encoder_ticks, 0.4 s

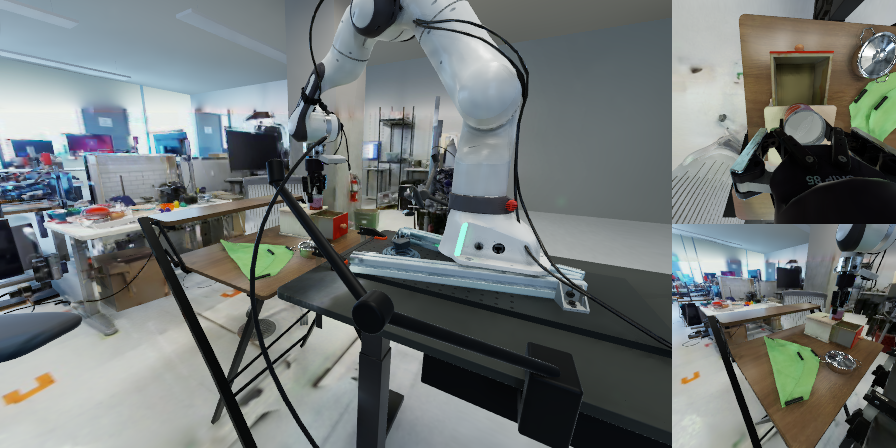R joints 4 34 -21 -108 17 139 -32, 608 -168 144, -1 1 -100, -8 100 1, 66. Camera -93 702 335, 55 -80 -25, -82 -57 0
2089,2432,1815,818,2240,3625,1681,66

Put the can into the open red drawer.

2108,2347,1794,696,2218,3672,1674,25
